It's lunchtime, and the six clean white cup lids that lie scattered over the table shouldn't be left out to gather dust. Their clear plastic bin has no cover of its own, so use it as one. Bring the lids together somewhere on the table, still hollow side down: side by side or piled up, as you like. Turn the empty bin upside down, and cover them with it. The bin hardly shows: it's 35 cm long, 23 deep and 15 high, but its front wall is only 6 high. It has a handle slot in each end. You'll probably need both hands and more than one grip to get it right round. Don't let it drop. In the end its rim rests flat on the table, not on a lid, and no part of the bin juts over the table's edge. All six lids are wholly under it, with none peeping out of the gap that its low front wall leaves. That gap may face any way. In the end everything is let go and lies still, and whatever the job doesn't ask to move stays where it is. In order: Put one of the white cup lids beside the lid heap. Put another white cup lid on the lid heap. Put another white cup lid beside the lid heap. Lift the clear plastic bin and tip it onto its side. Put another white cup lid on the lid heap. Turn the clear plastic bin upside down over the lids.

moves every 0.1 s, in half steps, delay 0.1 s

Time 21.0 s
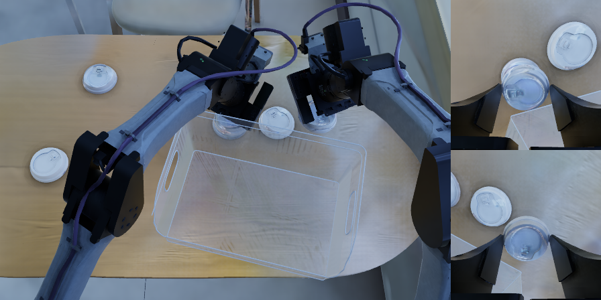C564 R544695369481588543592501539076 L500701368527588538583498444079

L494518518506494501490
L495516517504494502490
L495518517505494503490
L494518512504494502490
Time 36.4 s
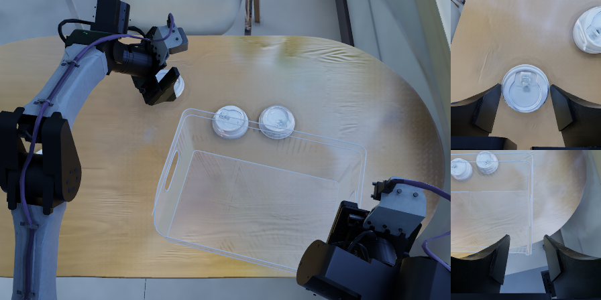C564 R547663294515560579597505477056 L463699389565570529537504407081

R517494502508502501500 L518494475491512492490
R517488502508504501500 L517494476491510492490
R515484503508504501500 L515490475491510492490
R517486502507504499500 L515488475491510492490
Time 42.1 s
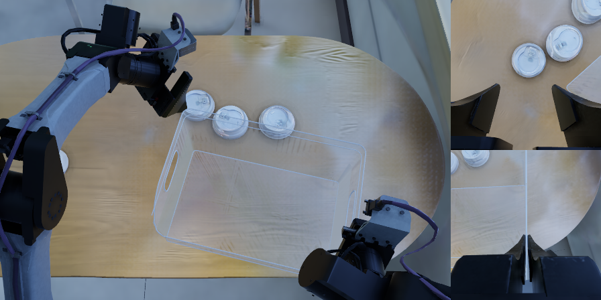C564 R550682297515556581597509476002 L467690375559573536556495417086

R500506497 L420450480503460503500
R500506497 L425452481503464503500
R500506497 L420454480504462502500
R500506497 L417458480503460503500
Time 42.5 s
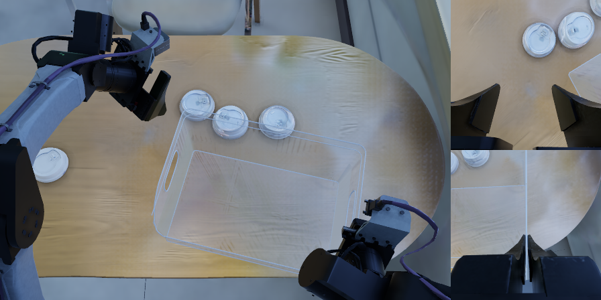C564 R550682297515556581597509476002 L455687371550575543571494430086

R500506497 L421466476503462503500
R500506497 L419466476503462503500
R500506497 L418470472504460505500
R500506497 L423472475504464505500
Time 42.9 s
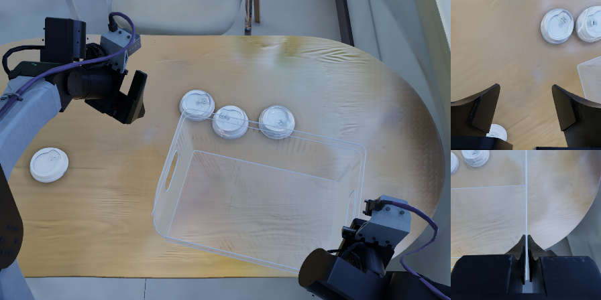C564 R550682297515556581597509476002 L443685366540577550583493444086

R500506497 L419474473504462505500
R500506497 L416476473504460505500
R500506497 L422480471501464504500
R500506497 L421484469501462504500
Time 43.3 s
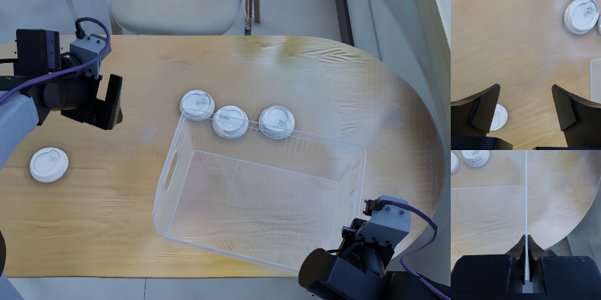C564 R550682297515556581597509476002 L429684361527579555593494463086

R500506497 L418486466502462506500
R500506497 L424490464501464504500
R500506497 L421492464502462506500
R500506497 L420496465502460506500
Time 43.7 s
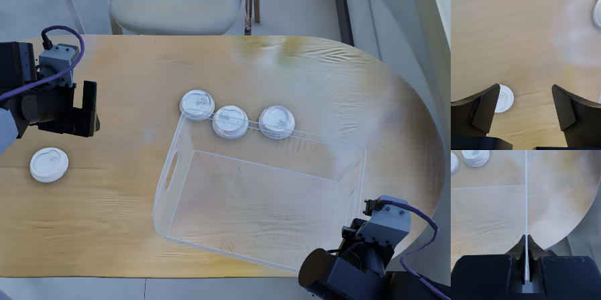C564 R550682297515556581597509476002 L419686356517581557598495479086

R500506497 L427498464502464506500
R500506497 L428504466502464506500
R500506497 L435506468504466507500
R500506497 L442508470504468507500
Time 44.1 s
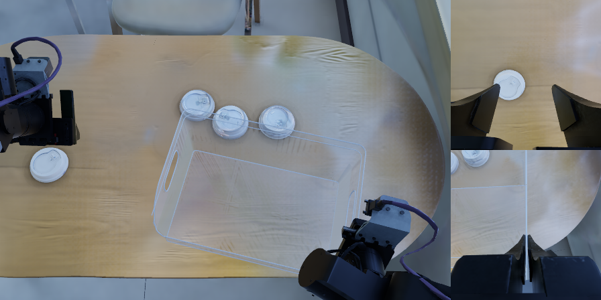C564 R550682297515556581597509476002 L409689350505583556600496497086

R500506497 L451502478504472507500
R500506497 L463502483505476506500
R500506497 L473502489506480508500
R500506497 L477504488505482506500
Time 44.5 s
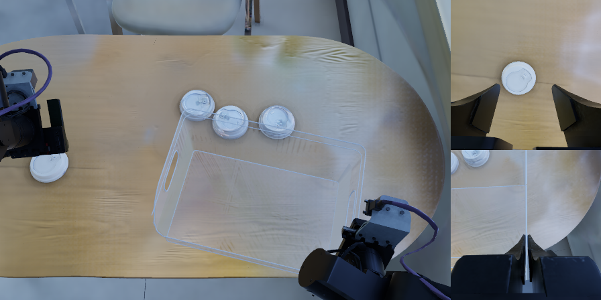C564 R550682297515556581597509476002 L403693346497584555600498509086

R500506497 L480500491507484505500
R500506497 L481496492507486505500
R500506497 L481498492507486505500
R500506497 L482496494505486506500
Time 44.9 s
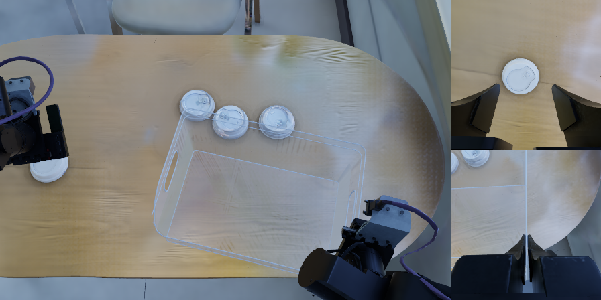C564 R550682297515556581597509476002 L402696344493584554599498515086

R500506497 L482498494505486506500
R500506497 L483494495505490506500
R500506497 L488492494505492506500
R500506497 L489490496505494506500
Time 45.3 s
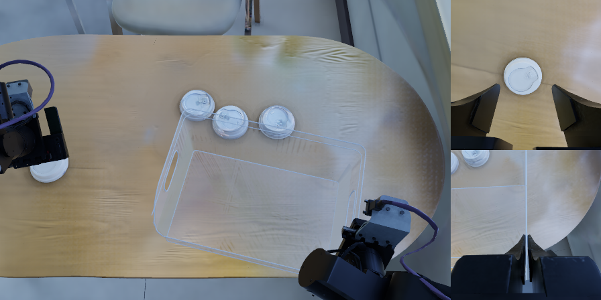C564 R550682297515556581597509476002 L401697343490584554598499520086

R500506497 L489488496505496503500
R500506497 L490488498505496503500
R500506497 L492488496505498503500
R500506497 L493488498505498503500
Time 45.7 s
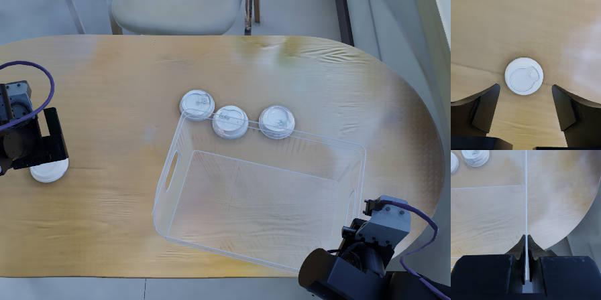C564 R550682297515556581597509476002 L400697343489584554598499521086

R500506497 L494488499
R500506497 L496494501
R500506497
R500506497
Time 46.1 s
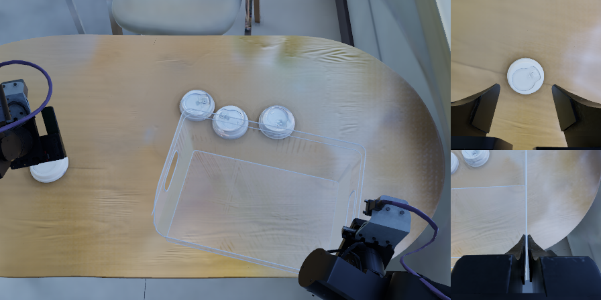C564 R550682297515556581597509476002 L400696343488582556598500522086

R500506497
R500506497
R500506497
R500506497 L498516507
R500506497 L494532512
R500506497 L496554511
R500506497 L498576507
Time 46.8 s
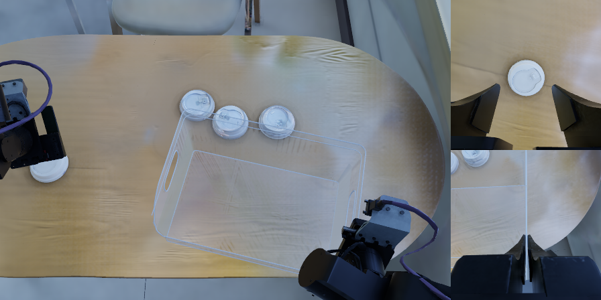C564 R550682297515556581597509476002 L399696344487581557598500522086

R500506497 L501578502493500498500
R500506497 L501562504
R500506497 L499536508
R500506497 L501522507
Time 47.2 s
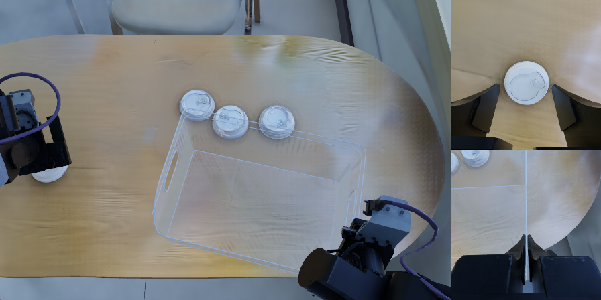C564 R550682297515556581597509476002 L399705344487582556598500522086

R500506497 L501520502
R500506497 L502524499
R500506497 L502524496494500499500
R500506497 L503524495494500499500
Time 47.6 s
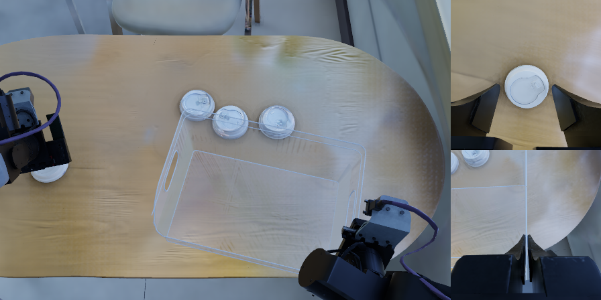C564 R550682297515556581597509476002 L399705345487581558598500522086

R499482498496500493498 L503522495494500499500
R497458500496498485498 L503516497
R498428501494498479498 L503506500497500500475
R504402502494496474498 L503502500500500500476
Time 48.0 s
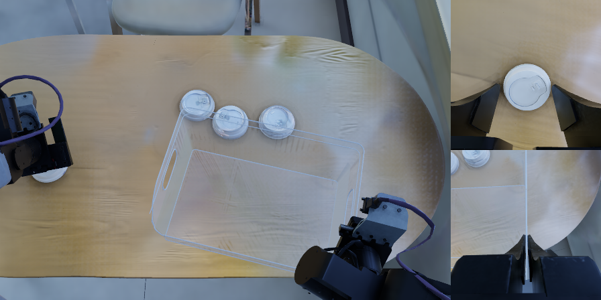C564 R548681297516557581597507476002 L399708344487582555597501522083

R513392503493496469498 L503498503500500500483
R517416499497496474498 L501498502500500500483
R523414502500496474498 L501498502500500500483
R528404506500494472499
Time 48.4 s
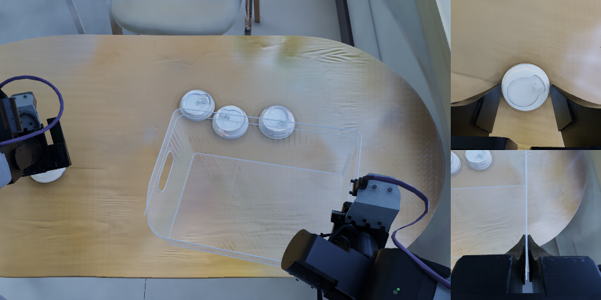C564 R547670298521559578597495478002 L399708344487582555597501523080

R530384509499494467499
R528402509501494473499
R534402511503494472498 L500486500500502500490
R541396516504494471498 L501474502
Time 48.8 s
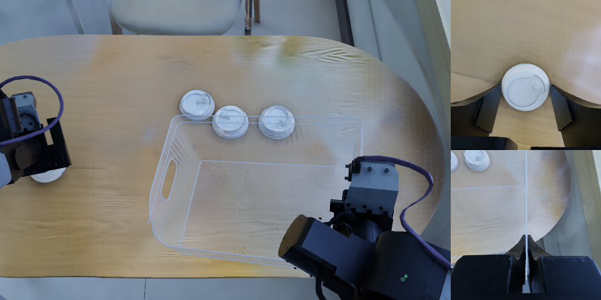C564 R548660299524560576597482483002 L399708344487582555597501523080

R544380519505492465498 L501462502500506500490
R555370523506490459498 L522430508500520500490
R563362523506488454499 L543398514500534500490
R568370533509490451498 L565392519503542500490
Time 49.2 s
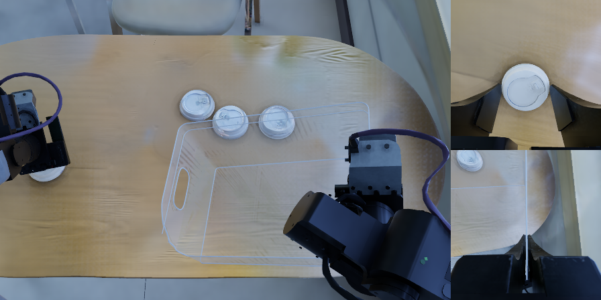C564 R551648301529560575594467491002 L399705345487583554598501521080

R566378539511492453498 L586402517503546497490
R562388545513492456498 L595428505497546497490
R560392554515494455498 L598448500493544495490
R556396565515494455498 L598452503495544497490
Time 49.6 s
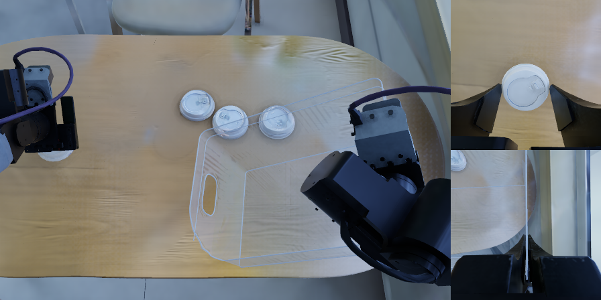C564 R558637306534557574587450498002 L409693350497582558600502503080

R553396575516496453498 L599454507497544497490
R550400583516498453498 L599462507497542497490
R545404587516500453498 L599472507495542497490
R544406588515500455498 L596482507495542497490
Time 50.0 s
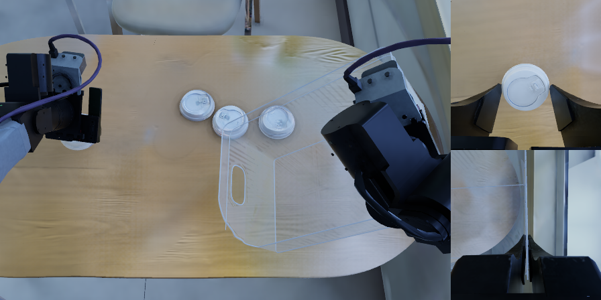C564 R563630317541551576577436502003 L423686354507581558599503484080

R535418565514502463498 L570494500492532496490
R533422563514502463498 L570498497492532496490
R533424569512502461498 L578496501493534498490
R536424582513504459498 L594492508495540497490
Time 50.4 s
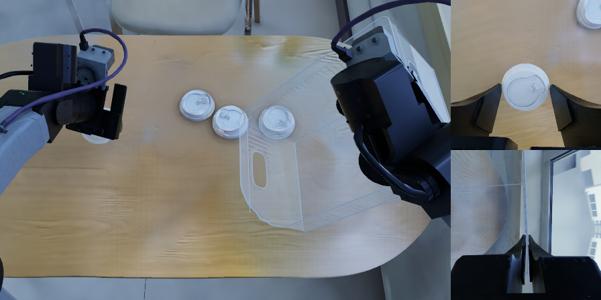C564 R565625329545545577567426504003 L434685356515582556596503471079

R531430563511506466498 L579492502495534497490
R526434564509506464498 L575494501495534497490
R522438568510506461498 L578498501493534498490
R522440580510508458498 L590500506495540497490
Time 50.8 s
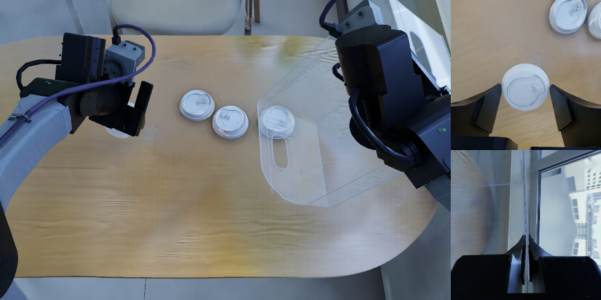C564 R567622341549538579556417504003 L446685359523582553590503457079

R517452581507508455498 L605504505495544497490
R511462576506508454498 L604508501493544498490
R507470569505508455498 L599508502493544498490
R500484554503510456498 L597512501493544498490
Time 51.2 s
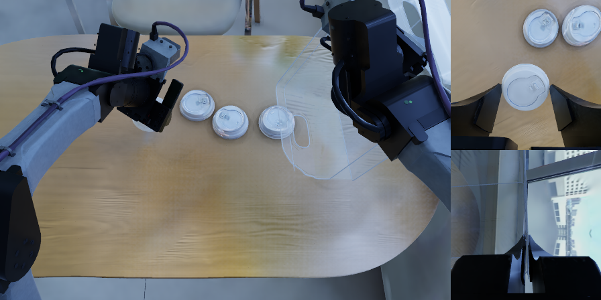C564 R566621355553527580541409504003 L460686363531582549582503442079

R498494538504510461498 L593514497493542498490
R496500527504510463498 L583516494493540498490
R495502517500510469498 L569514490493534498490
R496502508499510477498 L557514487493530498490
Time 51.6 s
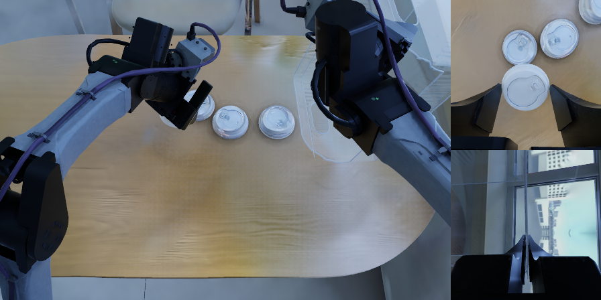C564 R564623362557517580525403502002 L473689366539582543571503430079

R498498501500510484499 L547514488493528498490
R502498496501508489498 L541512487493524498490
R503500495500508490498 L537512485493522498490
R503500495500508490498 L533510483492520496490
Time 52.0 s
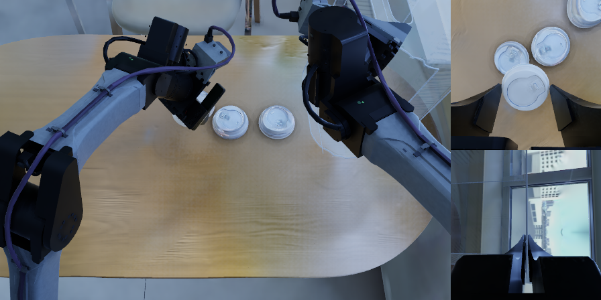C564 R563625364558513580520402502002 L479691368542582539565503424079

R503502495499508493498 L533508483492520496490
R503504495499508493498 L531508485493520498490
R503506495498508494498 L530508483493520498490
R503506495498508494498 L529508482493518498490
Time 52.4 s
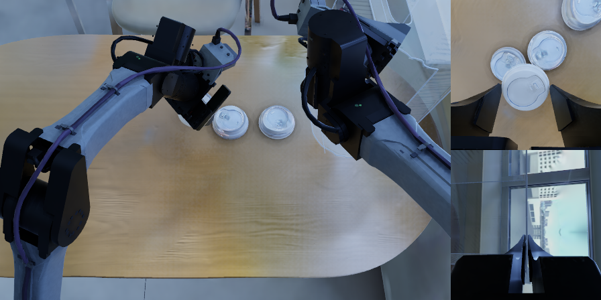C564 R563625364558512580518402501002 L482693368543582537561503421079

R503506495498508494498 L525506483492516496490
R503506495498508494498 L519504482492514496490
R503506495498508494498 L516502482492512496490
R505506496499508496498 L513500481493512498490
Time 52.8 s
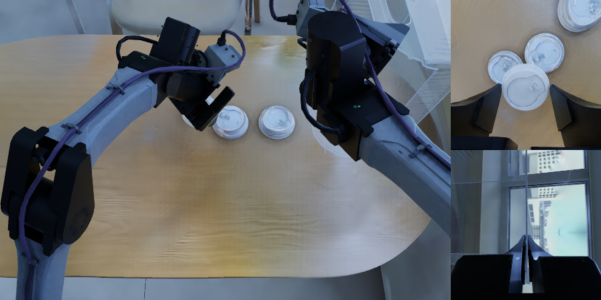C564 R563625364558511580518402501002 L484693368544582536559503420079

R506506495499508496498 L513500481493512498490
R506504495497508497498 L513500481493510498490
R506504495497508497498 L512502483495508497490
R506504495497506497498 L510504487496506498490
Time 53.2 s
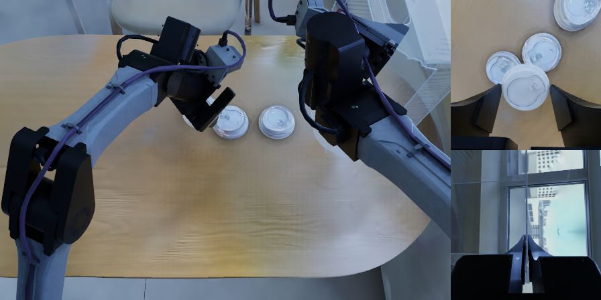C564 R563625364559511580517401501002 L484693367546582534557502418079

R506504495497506497498 L504504492
R506504495497506497498 L499504496
R505504496497506497498 L499502498
R505504496
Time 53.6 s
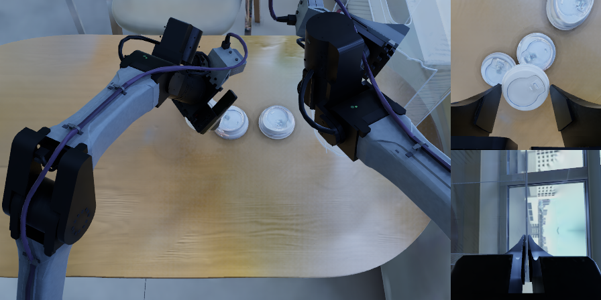C564 R563625363560510579516401500002 L485693366547582531555500417079

R503504497
R502504499
hold
R498504501
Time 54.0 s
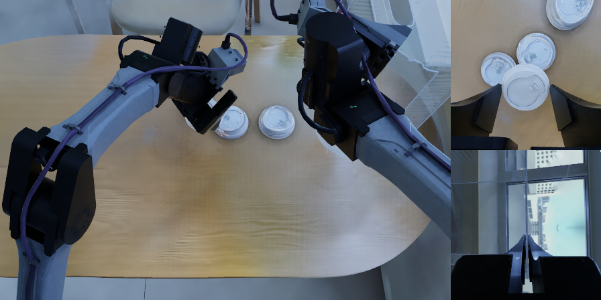C564 R564625363562510578516401499002 L485693366547582531555500417079

R498504501
R498504501497498500540 L517504505
R498504501497498500540 L536506509
R497502503498496501536 L562510516
R497490503504496505510 L579510521
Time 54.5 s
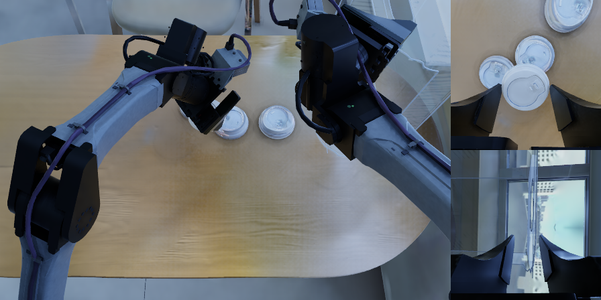C564 R564628363563511577513401504043 L489695367548582530554500416079

R497486503508496506505 L564506518
R494484492508490506500 L536518512500492503490
R492484484508486506500 L510528510498490504490
R487482462508478506500 L499530511500490503490
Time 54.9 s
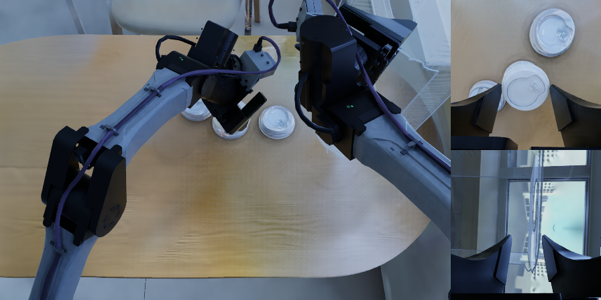C564 R564629362563512577512401506050 L501698367550582529551499414079

R481470446512470508500 L495528517501490502490
R477460434514466511500 L494516518504490502490
R467458434514462511500 L495508519506492501490
R471464452521468519500 L495506519506492501490
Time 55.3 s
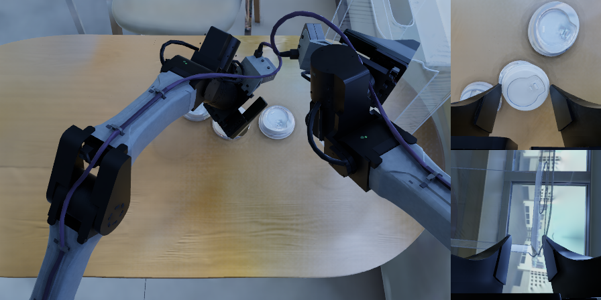C564 R564630354555514582512401509050 L501701367548583527552497415079

R478472466523474525500 L495506519506492501490
R488480479525478534500 L495506519506492501490
R491486479528480541500 L495506519506492501490
R496486480531480547500 L495504517506494501490
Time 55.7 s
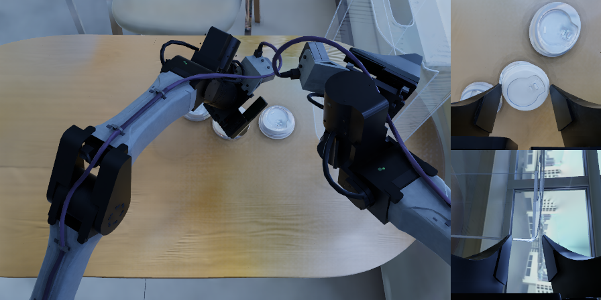C564 R563630347545514588519402506050 L501702368548583528553498415079

R501486479533480550500 L496504511504496499490
R502486483533480553537 L497504505503498500514
R504486486533482553537 L497502503501498502508
R507486489531482554522 L498494504502500499507
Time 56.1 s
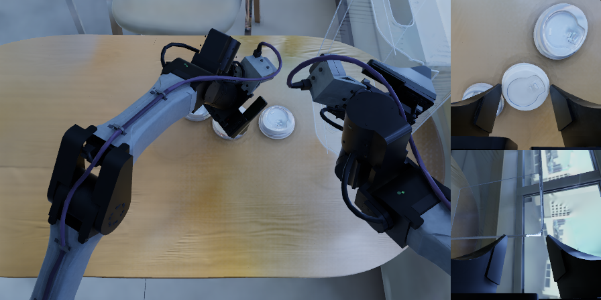C564 R564632343538514592534406500075 L500703368547583530555500416083

R505488491530480553500 L500494503
R505486491530480553500 L501474502
R502486490530480553500 L500456500
R499484493530478553500 L492432499500496500500
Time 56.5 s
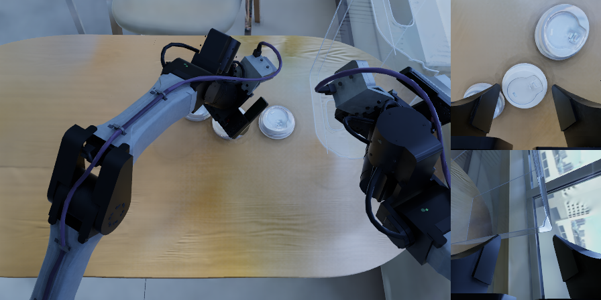C564 R569635341531514594552415495086 L501703369547583531555500416086

R499484493530478553500 L483410495500490500500
R496482495528480550500 L453416484498482501500
R493478498528480547500 L426418475496474501500
R490476498525480544500 L410412472500470500500
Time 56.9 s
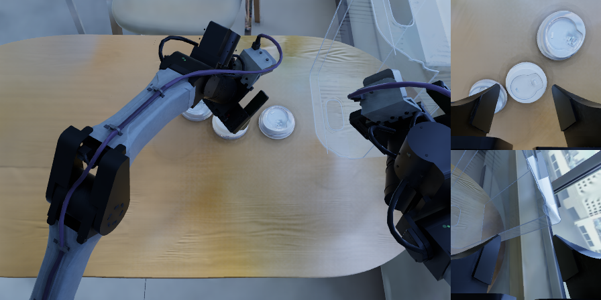C564 R572638339525514596568427493086 L499698369545583532559499419086

R490476498524480539500 L405412479503468497500
R490474498523482538500 L410422481506468498500
R490476498523482538500 L413432485507468496500
R489472499522484531500 L438440491510476497500
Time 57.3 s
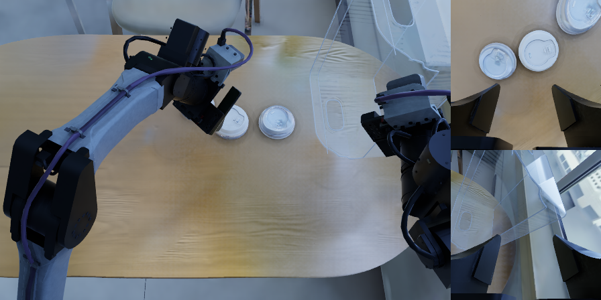C564 R575640338519514597579439493086 L483692364538585536571498430086

R489472499522484531500 L438442494510476497500
R489468499522482531500 L432440493512474496500
R493468498524484532500 L417440487510470497500
R489464496523484528500 L434440495512476496500
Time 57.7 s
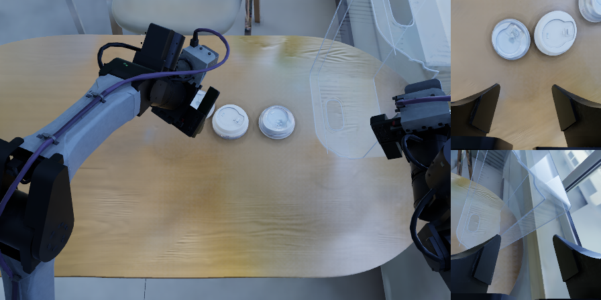C564 R577643337515514598586449494086 L472691361532586540580498439086

R486466499523484528500 L435440496513474497500
R487466497522482531500 L433446490513474497500
R493468498524484532500 L418452482509470498500
R489464499523484528500 L433450490510476497500
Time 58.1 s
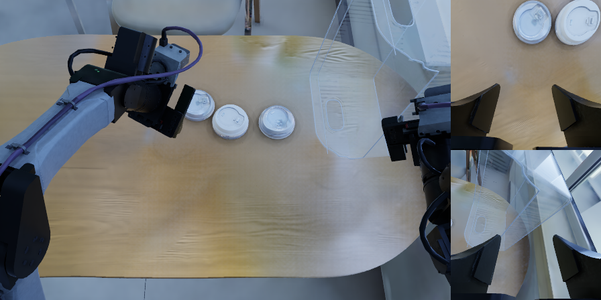C564 R579644337512514598591459495086 L461689358527586544587498451086

R484462500524482527500 L432448493512476498500
R484462500523482528500 L430452490512476498500
R490464498524484529500 L417454480510472500500
R486460499523484525500 L433456487510476500500
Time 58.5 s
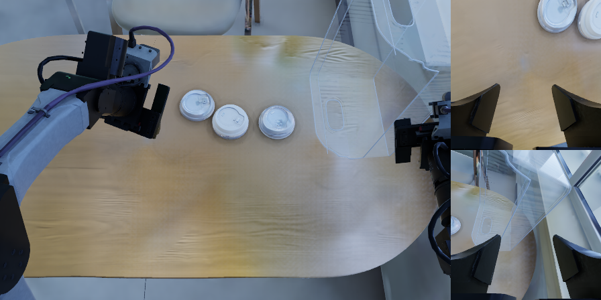C564 R581646336508514599595470496086 L450687356521586548593498463086

R484460500523484525500 L433454487510476500500
R486460501524484527500 L430456487510476500500
R491460502524484529500 L415460479508472501500
R488460502523484522500 L431460484510476500500
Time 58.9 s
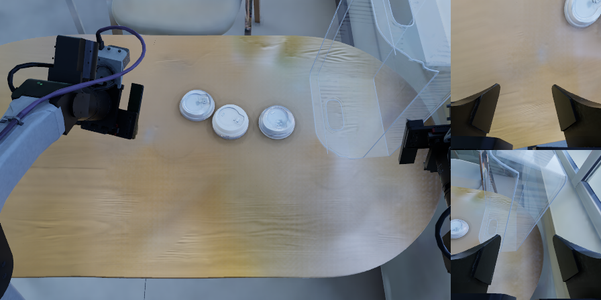C564 R582648336505514599598481497086 L438686354514585550597499475086

R485458504523486522500 L432460483510476500500
R485460507522488524500 L434462482508476501500
R491464508523490525500 L427462480508476501500
R491466508520492522500 L434462482508478501500
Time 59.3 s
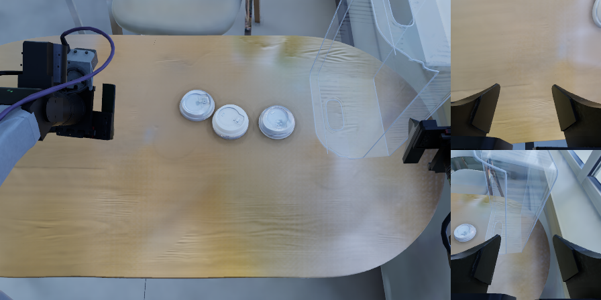C564 R584648336503512599600492498086 L426684351506585552599499489086

R488468510518490519500 L445464483508482501500
R485464510518490516500 L456466484507486502500
R486462511519492513500 L463468483507488502500
R485460510519492510500 L467470485507488502500
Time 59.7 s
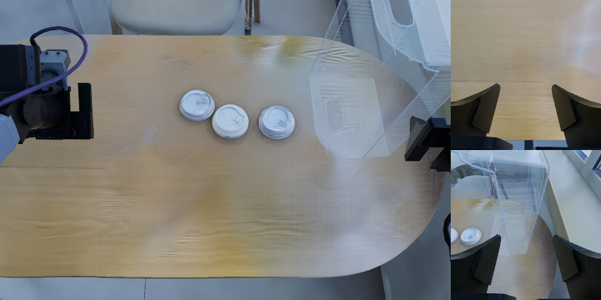C564 R585649337502511599600501497086 L418683350501585553600499499086

R486460509518492509500 L473470486507490502500
R486462509519492508500 L477470488507492502500
R489460509519492508500 L477468488507492502500
R489460509518492506500 L477468488507492502500
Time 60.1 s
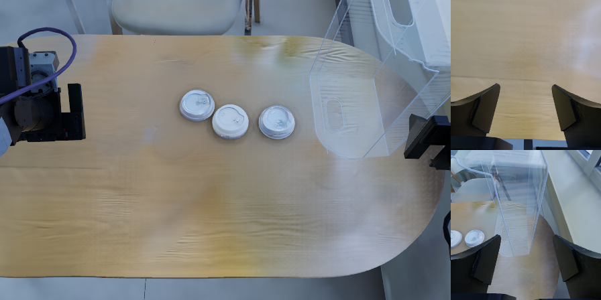C564 R585649338502510599600505497086 L414683349499585553600500503086

R488462507518494506500 L477468488507492502500
R487462506517494505500 L483470488507494502500
R487462506518494503500 L488470489507496502500
R488462504517492502500 L494470489507498502500
